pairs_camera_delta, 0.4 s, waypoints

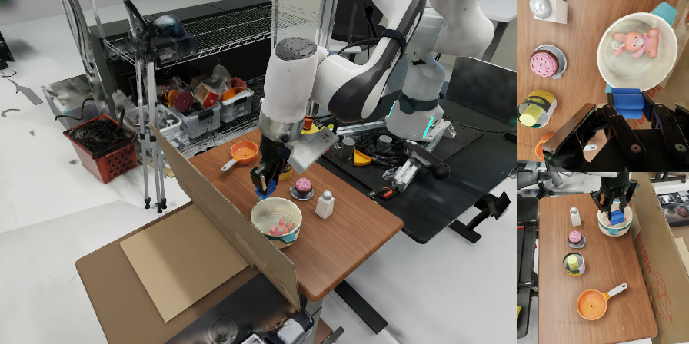R 25 32 776, -11 71 70, -61 51 -61, 40. Camera 655, 0 -75 -66

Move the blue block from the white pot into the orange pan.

position x=-34 y=-94 z=+103 rotation rx=-0.1 ry=+29.2 rz=+23.4 grip=-40
